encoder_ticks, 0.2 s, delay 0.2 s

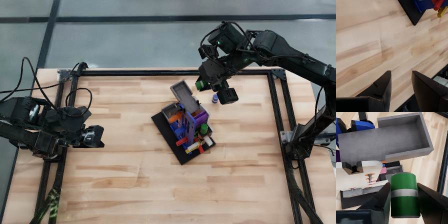R joints -27 93 100 -64 -18 -46, 135 -87 298, -4 60 -80, 92 33 20, 26. L joints -8 48 51 -57 1 -84, -35 237 221, -9 -59 -80, -21 -78 59, 22. Camera -310 11 1041, 43 1 -90, 0 -100 -1
1741,3112,3181,1316,1845,1528,26,1954,2592,2630,1394,2054,1088,22

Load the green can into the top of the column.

1774,3147,3251,1308,1755,1530,0,1954,2592,2630,1394,2054,1088,21
